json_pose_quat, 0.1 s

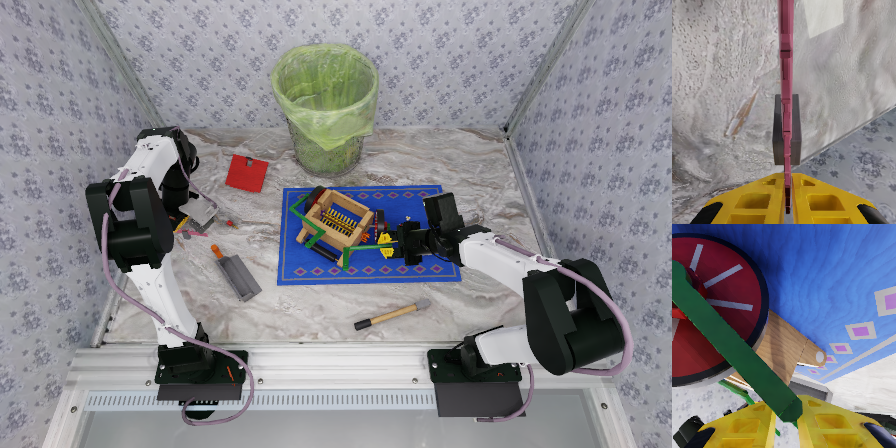R 268 -118 86, 25 70 -67, -91 -6 -40, 10. L 317 408 102, -36 30 -88, -87 24 43, 2. Camera -112 -2 853, 50 0 -87, 0 -100 -1
{"right": {"position": [0.268, -0.118, 0.086], "rotation": [0.383, -0.717, 0.567, 0.131], "gripper": 0.010}, "left": {"position": [0.317, 0.408, 0.102], "rotation": [0.059, 0.569, -0.787, -0.233], "gripper": 0.002}}

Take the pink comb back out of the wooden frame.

{"right": {"gripper": 0.000}, "left": {"position": [0.307, 0.451, 0.088], "rotation": [0.066, 0.593, -0.748, -0.290], "gripper": 0.000}}
